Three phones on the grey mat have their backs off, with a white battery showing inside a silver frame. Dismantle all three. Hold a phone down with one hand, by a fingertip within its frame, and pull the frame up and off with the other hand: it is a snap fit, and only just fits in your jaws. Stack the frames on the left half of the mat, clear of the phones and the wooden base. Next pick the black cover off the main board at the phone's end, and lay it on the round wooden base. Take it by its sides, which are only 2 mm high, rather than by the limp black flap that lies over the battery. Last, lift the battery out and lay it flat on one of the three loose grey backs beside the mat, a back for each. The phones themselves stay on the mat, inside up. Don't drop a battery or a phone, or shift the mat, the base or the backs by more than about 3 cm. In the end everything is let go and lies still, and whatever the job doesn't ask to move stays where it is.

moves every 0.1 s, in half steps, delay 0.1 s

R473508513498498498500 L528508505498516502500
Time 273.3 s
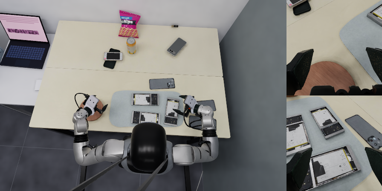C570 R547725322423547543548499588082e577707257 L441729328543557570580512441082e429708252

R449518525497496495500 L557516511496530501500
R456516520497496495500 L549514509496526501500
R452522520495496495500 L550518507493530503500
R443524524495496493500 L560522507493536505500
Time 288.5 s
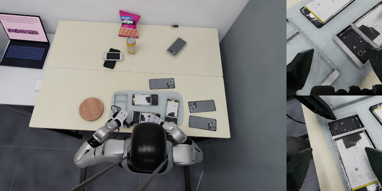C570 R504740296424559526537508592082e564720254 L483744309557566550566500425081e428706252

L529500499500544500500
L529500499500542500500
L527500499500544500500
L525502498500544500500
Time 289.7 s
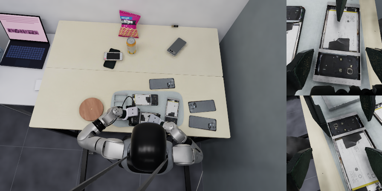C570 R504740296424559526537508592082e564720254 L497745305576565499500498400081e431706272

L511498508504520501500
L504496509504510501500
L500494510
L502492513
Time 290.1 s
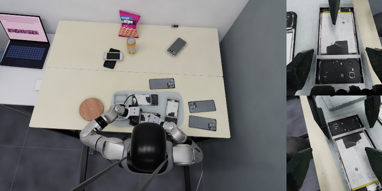C570 R504740296424559526537508592082e564720254 L498745304575566491489498401081e433707276

L501492514
L501490514
L500492512
L501494508
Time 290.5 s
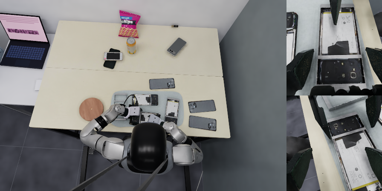C570 R504740296424559526537508592082e564720254 L498745305575566491489499401081e433707276

L501494506
L501496504
hold
hold
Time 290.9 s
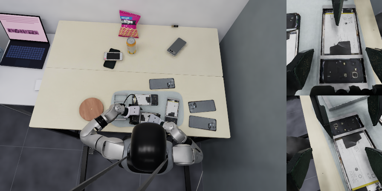C570 R504740296424559526537508592082e564720254 L498745305575566492490500401081e433707276

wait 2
R499504496 L498502498
R499508492 L499504494
R499514494 L499510494
R498520498 L499514494
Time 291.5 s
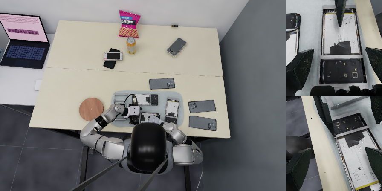C570 R504741295424559525537509592082e564720253 L498745305575565492490500401081e433707276

R500526500 L499518496
R502526500 L497520495
R502522502 L497520493
R502514502 L497516493
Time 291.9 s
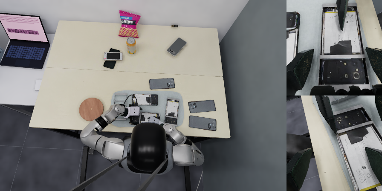C570 R504745294424559525537509592082e564720251 L498746305576565493490501401081e433708276

R504512501499500496500 L499516494
R507512497497502495500 L499516492
R507516493495502493500 L499518492
R509516494495502495500 L498518491
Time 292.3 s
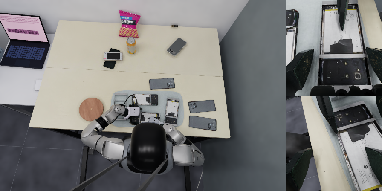C570 R504746294424560525537508592082e564719250 L498748305576565493490501401081e434708275

R509516494495502495500 L497516493
R509516494495502495500 L495514493
R509514496495502495500 L495514493
R509514496495502495500 L495514493
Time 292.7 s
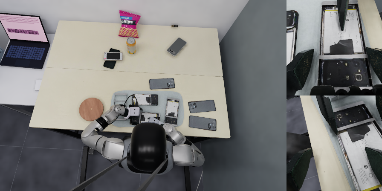C570 R504746294424560526537508592082e564719250 L499748306577564493489502401081e434709275

R509514496495502495500 L495514493
R509514496495502495500 L495514493
R507514495495500495500 L495514493
R507512497495500495500 L495512493
